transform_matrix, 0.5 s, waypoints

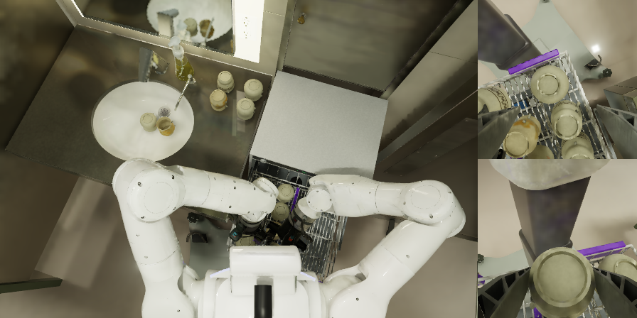R 121 -67 -18, -59 43 -69, 52 85 9, 50. L 190 36 19, -18 10 -98, 62 79 -4, 81. Camera 80 46 1135, 31 2 -95, 3 -100 -1
right matrix: -0.622 0.515 -0.589 0.121 0.301 0.852 0.428 -0.067 0.723 0.089 -0.685 -0.018; gripper: 0.050
left matrix: -0.765 0.618 -0.181 0.190 0.611 0.785 0.097 0.036 0.202 -0.037 -0.979 0.019; gripper: 0.081

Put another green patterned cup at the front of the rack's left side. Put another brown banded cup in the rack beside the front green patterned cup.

right matrix: -0.611 0.518 -0.599 0.125 0.351 0.855 0.381 -0.054 0.709 0.022 -0.705 -0.019; gripper: 0.039
left matrix: -0.974 0.072 -0.214 0.246 0.093 0.991 -0.092 0.063 0.205 -0.109 -0.973 0.058
